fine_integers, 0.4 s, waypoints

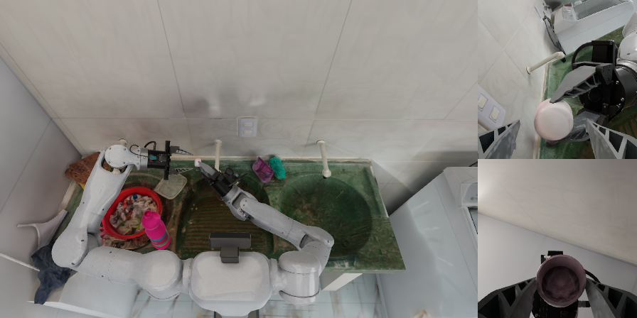R 407 132 357, 45 71 55, 44 36 -82, 34. L 406 164 372, 18 -92 -34, -88 0 -47, 50. Camera -178 -30 1237, 57 1 -82, 1 -100 -1
40651,13195,35748,-9938,1956,-6765,3383,40554,16361,37235,13064,-18233,14309,5030

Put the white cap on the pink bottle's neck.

40655,13178,35745,-9927,1963,-6755,0,40744,14409,36669,13027,-18269,14213,4984
